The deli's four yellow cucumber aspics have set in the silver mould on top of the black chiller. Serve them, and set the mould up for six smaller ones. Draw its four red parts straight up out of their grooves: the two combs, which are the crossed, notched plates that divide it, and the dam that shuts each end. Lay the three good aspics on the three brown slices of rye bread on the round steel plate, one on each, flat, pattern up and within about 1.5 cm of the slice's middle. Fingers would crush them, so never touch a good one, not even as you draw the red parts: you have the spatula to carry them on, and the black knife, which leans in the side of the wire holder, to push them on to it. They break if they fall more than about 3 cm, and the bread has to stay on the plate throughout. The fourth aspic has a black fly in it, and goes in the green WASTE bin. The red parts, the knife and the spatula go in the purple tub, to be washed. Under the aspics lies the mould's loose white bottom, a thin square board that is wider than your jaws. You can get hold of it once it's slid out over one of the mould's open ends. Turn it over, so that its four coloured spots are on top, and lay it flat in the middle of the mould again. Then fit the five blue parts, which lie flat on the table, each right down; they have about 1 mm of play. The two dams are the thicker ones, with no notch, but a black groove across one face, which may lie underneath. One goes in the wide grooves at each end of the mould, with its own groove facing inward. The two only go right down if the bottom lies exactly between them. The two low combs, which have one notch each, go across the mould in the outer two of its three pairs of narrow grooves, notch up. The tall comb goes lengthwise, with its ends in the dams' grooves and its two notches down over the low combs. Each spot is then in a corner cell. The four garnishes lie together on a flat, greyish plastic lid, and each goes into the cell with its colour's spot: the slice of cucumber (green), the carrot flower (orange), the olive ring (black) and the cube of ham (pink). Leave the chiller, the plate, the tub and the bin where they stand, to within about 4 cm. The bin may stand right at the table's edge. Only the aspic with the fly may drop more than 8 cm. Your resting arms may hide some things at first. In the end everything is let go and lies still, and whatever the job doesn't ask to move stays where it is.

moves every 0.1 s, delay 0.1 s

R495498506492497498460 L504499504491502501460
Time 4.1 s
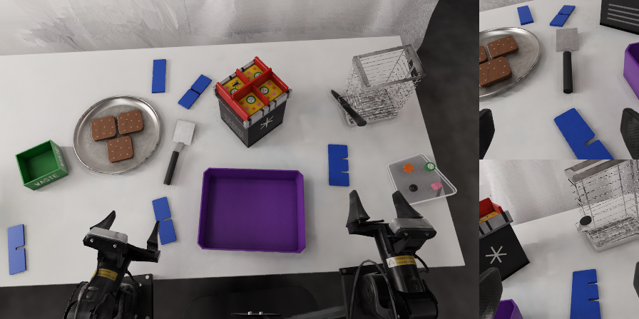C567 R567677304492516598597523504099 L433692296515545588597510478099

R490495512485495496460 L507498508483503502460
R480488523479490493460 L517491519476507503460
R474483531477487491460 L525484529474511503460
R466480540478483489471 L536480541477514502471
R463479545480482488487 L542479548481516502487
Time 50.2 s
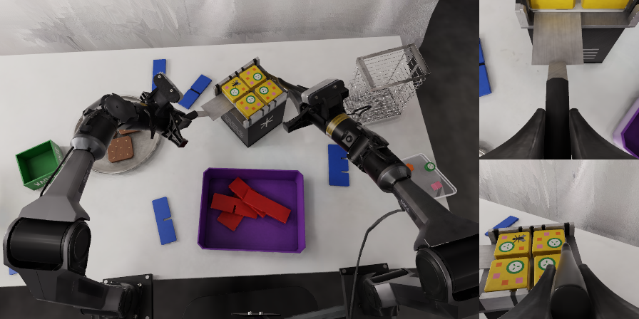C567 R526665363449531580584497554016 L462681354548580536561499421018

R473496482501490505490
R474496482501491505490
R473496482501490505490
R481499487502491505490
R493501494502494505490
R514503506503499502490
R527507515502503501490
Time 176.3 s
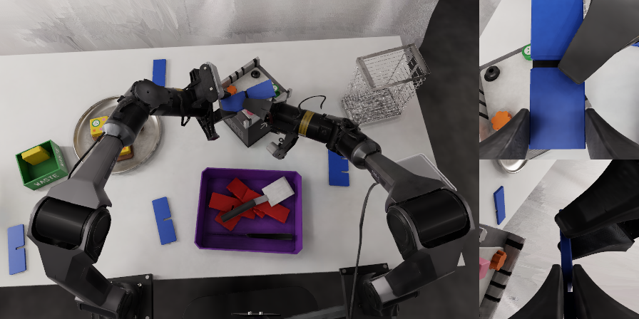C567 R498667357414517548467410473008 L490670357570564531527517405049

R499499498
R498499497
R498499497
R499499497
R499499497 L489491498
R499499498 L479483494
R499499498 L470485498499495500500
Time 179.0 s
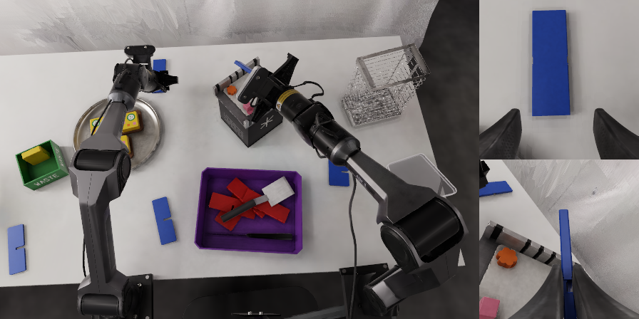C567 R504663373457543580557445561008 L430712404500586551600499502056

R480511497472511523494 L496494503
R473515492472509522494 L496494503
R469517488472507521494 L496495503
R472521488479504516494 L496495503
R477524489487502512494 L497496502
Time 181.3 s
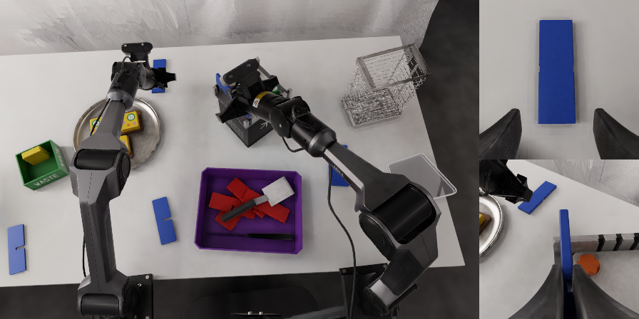C567 R489672368449557565578499562008 L429711407499584554600499504056

R502508500 L499531506
R503514499 L499531507
R503516499 L499526506
R503516499 L500523504
R504514498 L500520503
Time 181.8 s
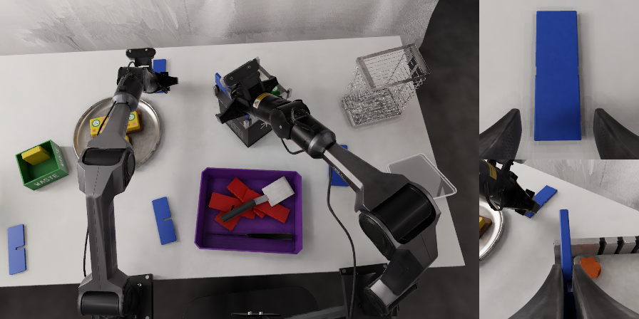C567 R489673369449555565578499563008 L428720409499585553600499504056

R504513497 L500519503
R504513497497500498494 L500515502
R504514498496500498494 L500512500
R504516498495500497494 L500509499
R503518498494500496494 L500508499
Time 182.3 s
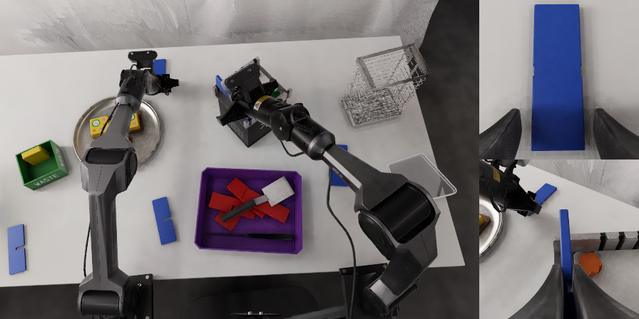C567 R489675368449555566578499562008 L428724411499585553600499504056

R503522498493500496494 L500508499
R503523498494500496494 L500508499
R503522497495499497494 L500507499
R502521497494499496494 L500505499
R502521498494499496494 L501502499
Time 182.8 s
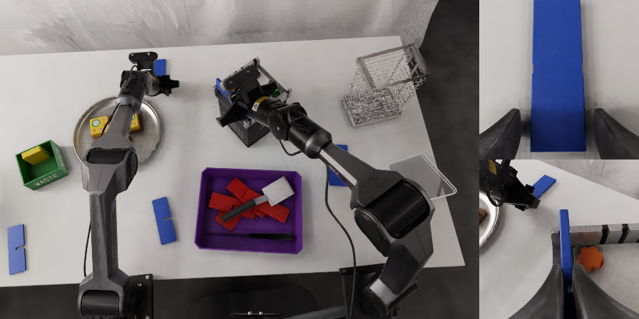C567 R489679369450558564578499562008 L428726410499585552600499504056

R502520498494500496494
R502520498493500496494
R501521498493500495494
R502518498494499496494
R502513497496499497494
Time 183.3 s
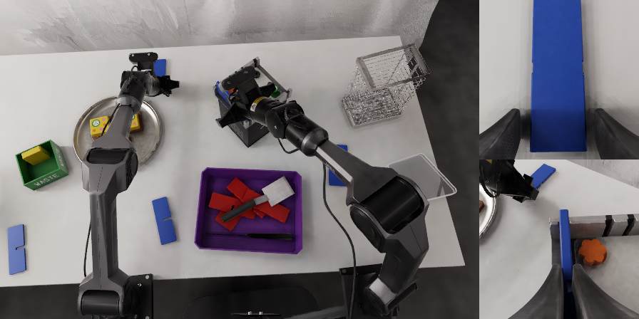C567 R489682369451562562578499562008 L428726410499585552600499504056

R502513497497500497494
R503513497497500498494
R502513497496500498494
R502513497496500498494
R502512497497500498494
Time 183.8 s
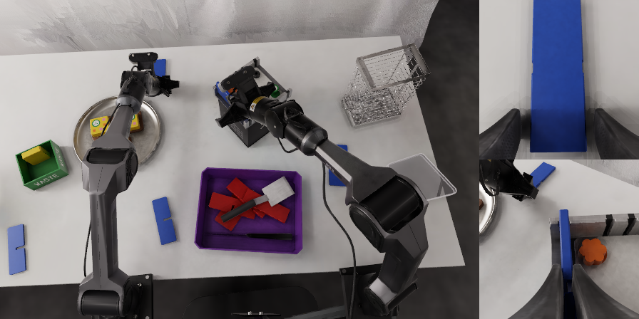C567 R489682369452562561578499562008 L428726410499585552600499504056

R502512497497500498494
R502511497497500498494
R502510498497500498494
R502510498497500498494
R501502498499500500515 L500499500501499500460
R500495499501500501515 L499499500501499500460
R502482497501500501511 L499499500501499500460
R503463496503500502500 L499499501500500500460
R505449495504500503500 L500500501500500500460
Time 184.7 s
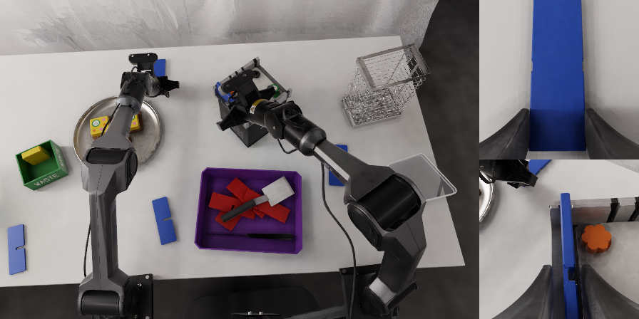C567 R489686368453566558578500563021 L428726410498585553600499504041

R506439496506501504500 L500499500500500500460
R505439498506501504500 L500484498
R505445499506501504500 L500470496
R504457500506501503500 L504463484497503500490
R503466501506501503500 L508462473495505499490
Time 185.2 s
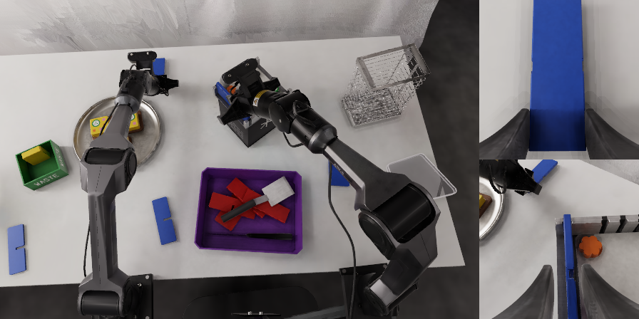C567 R491673365453567558578500563021 L428722409498585552600499504041

R502471502506501503500 L515473456491510498490
R501472502506501503500 L521485444488512497490
R512478514504501502500 L525491436487515496490
R522483525503501502500 L527492434488516495490
R535490538502500500500 L531490435490517494490
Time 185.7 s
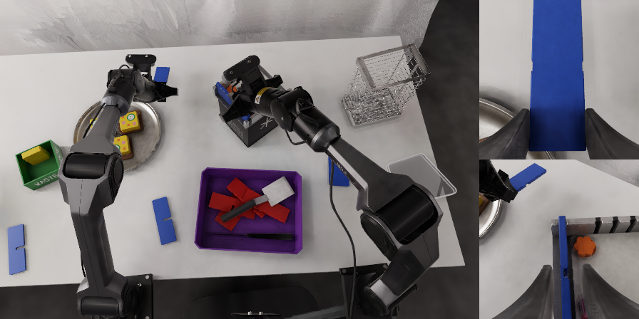C567 R493672367454567558578499563021 L433711390507591541600496491041

R540499544500500499500 L533489436492517493490
R542503546499500498479 L534489436493518492490
R541503545499500498479 L535489436494518491490
R535502539499500498492 L537489437496519491490
R529502534499500498500 L539488437497519490490
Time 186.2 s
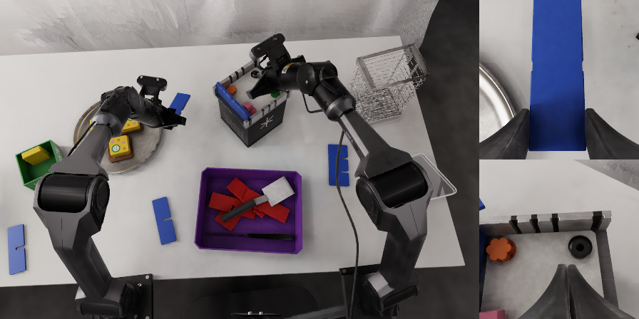C567 R508678383457572554578500562000 L445706368522593530595486472041

R517509522497499497500 L541488438499520490490
R507516513496499496500 L542487439500521489490
R501507507498499497500 L543487441501522489490
R499495505 L545487442502522488490
R499486504504500500500 L547486443504523488490
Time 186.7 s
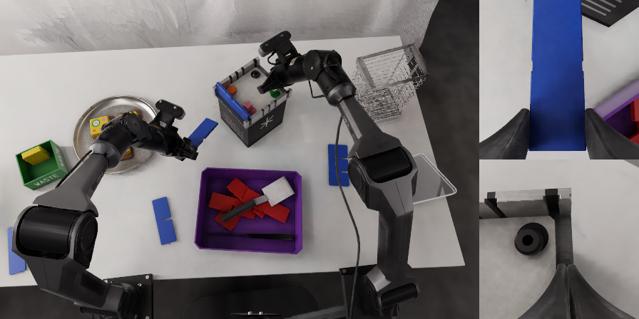C567 R515689390461580546578501563000 L460700344541589521582475448041

R498486503504501500500 L549486443504524487490
R498493504504501500500 L551485446506525486490
R498501504504501500500 L552485448507526485490
R499501504504500501500 L551485453507525486490
R499500503503500501500 L549485457506524486490
